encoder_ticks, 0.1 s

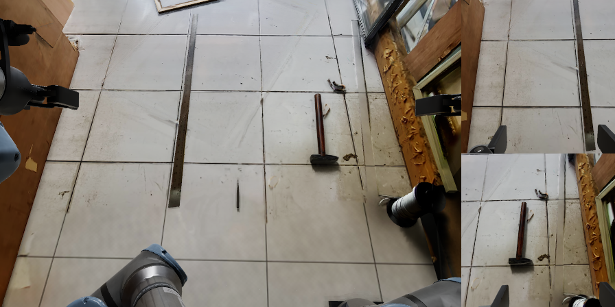R joints -71 -54 -112 -77 80 16, 378 -362 434, 49 -1 -87, 1 -100 1, 88. L joints -47 -56 -109 -84 72 40, 383 368 430, 46 1 -89, 1 -100 -1, 88. Camera 41 18 892, 46 1 -89, 2 -100 -1
1241,1439,777,1171,2963,2229,88,1519,1416,805,1088,2868,2498,88

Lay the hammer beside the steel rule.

1241,1439,777,1171,2963,2229,88,1543,1455,786,1075,2854,2519,87
